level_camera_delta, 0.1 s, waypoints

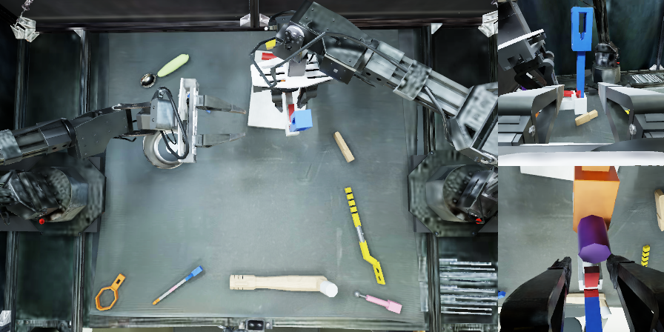R 65 672 175, 1 96 -27, 100 2 9, 28. L -33 620 128, 100 -1 -4, -4 6 -100, 34. Camera 855, -2 100 8, 100 2 0

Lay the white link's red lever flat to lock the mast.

R501503500500500499502 L500500500500500500499
